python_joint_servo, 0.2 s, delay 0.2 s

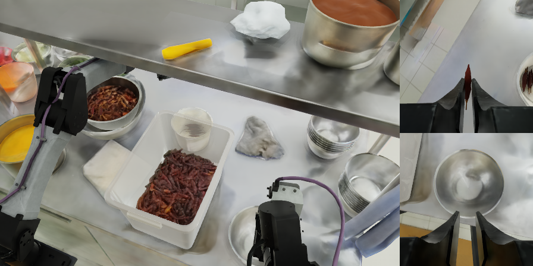R joints 32 49 25 -21 14 14, 222 -202 207, 71 16 -68, 21 -98 0, 21. L joints 0 152 133 -16 42 45, 668 202 199, 60 -67 -43, -80 -52 -30, 9. Camera -61 -153 872, 58 23 -78, 37 -93 0
right.servo_j([0.552, 0.847, 0.430, -0.365, 0.242, 0.237])
right.gripper.move(0.021)
left.servo_j([-0.004, 2.661, 2.323, -0.278, 0.731, 0.780])
left.gripper.move(0.009)

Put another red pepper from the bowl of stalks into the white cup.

right.gripper.move(0.022)
left.servo_j([-0.147, 2.819, 2.514, -0.754, 0.690, 0.877])
left.gripper.move(0.006)
